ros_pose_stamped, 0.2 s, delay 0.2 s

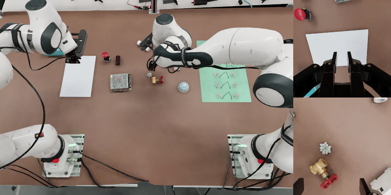R 458 -17 126, -1 4 -100, 76 -64 -4, 88. L 430 405 246, 0 0 -100, -100 10 0, 23. Camera -53 25 1032, 33 3 -94, 0 -100 -3
right_pose: {position: {x: 0.4582, y: -0.0173, z: 0.1261}, orientation: {x: -0.907, y: -0.421, z: -0.002, w: 0.021}}
right_gripper: {position: 0.0880}
left_pose: {position: {x: 0.4301, y: 0.4046, z: 0.2457}, orientation: {x: -0.671, y: 0.741, z: 0.002, w: 0.002}}
left_gripper: {position: 0.0227}

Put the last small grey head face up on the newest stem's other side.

right_pose: {position: {x: 0.4547, y: 0.0342, z: 0.0290}, orientation: {x: -0.909, y: -0.416, z: 0.002, w: 0.002}}
right_gripper: {position: 0.0884}
left_pose: {position: {x: 0.4303, y: 0.4047, z: 0.2457}, orientation: {x: -0.671, y: 0.742, z: 0.002, w: 0.002}}
left_gripper: {position: 0.0216}
